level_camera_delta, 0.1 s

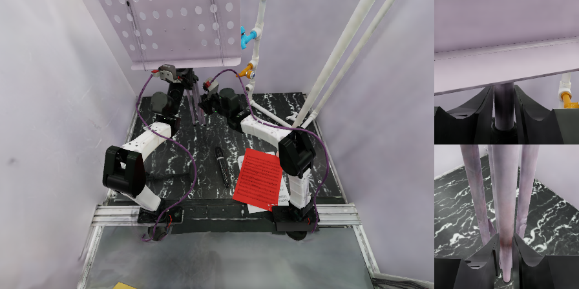R -92 601 586, -76 12 64, 64 0 77, 13. L -124 420 605, 29 -54 79, 93 -4 -37, 19. Camera 853, -2 86 51, 100 2 0

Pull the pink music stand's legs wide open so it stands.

R532531479485499475487 L495485493509498500481
